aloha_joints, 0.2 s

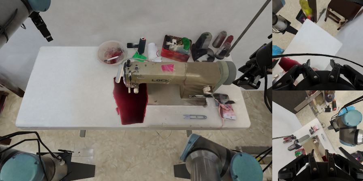R joints 64 -131 109 -76 -84 -85, 269 -330 394, 18 3 -98, -85 51 -14, 47. L joints 77 -85 90 -94 -92 42, 535 380 292, -2 -3 -100, 82 57 -4, 81. Camera 2 5 853, 43 -1 -90, 0 -100 1
[1.346, -1.486, 1.578, -1.644, -1.605, 0.738, 0.92, 1.116, -2.293, 1.901, -1.330, -1.468, -1.489, 0.53]

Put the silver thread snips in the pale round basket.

[1.370, -1.509, 1.566, -1.619, -1.594, 0.734, 0.93, 1.145, -2.296, 1.898, -1.316, -1.482, -1.521, 0.52]
